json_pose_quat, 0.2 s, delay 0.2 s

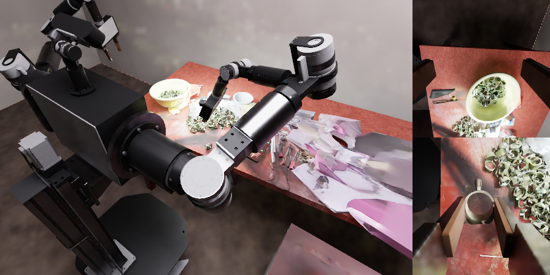R 419 -134 163, 6 36 -93, 98 14 11, 24. L 426 455 314, 21 3 -98, 96 19 21, 74. Camera -273 -624 872, 58 41 -70, 58 -82 0
{"right": {"position": [0.419, -0.134, 0.163], "rotation": [0.096, -0.638, -0.747, -0.157], "gripper": 0.024}, "left": {"position": [0.426, 0.455, 0.314], "rotation": [0.070, 0.630, 0.769, 0.079], "gripper": 0.074}}

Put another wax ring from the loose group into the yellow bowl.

{"right": {"position": [0.490, 0.009, 0.161], "rotation": [0.124, -0.644, -0.712, -0.252], "gripper": 0.000}}
